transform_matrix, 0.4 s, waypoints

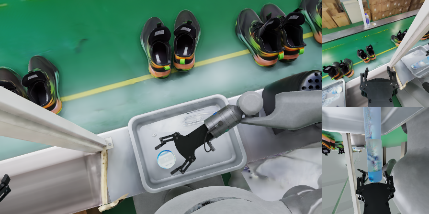R 196 26 211, -27 93 -25, -96 -28 0, 70. L 262 422 340, 76 -30 -58, -38 -92 -3, 70. Camera 180 50 942, 21 -6 -98, -29 -96 0
right matrix: 0.071 -0.959 -0.273 0.196 -0.240 -0.282 0.929 0.026 -0.968 -0.001 -0.250 0.211; gripper: 0.070
left matrix: 0.528 -0.381 0.759 0.262 -0.240 -0.924 -0.297 0.422 0.814 -0.025 -0.580 0.340; gripper: 0.070

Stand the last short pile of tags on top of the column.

right matrix: 0.066 -0.961 -0.267 0.197 -0.252 -0.275 0.928 0.013 -0.966 0.006 -0.260 0.242
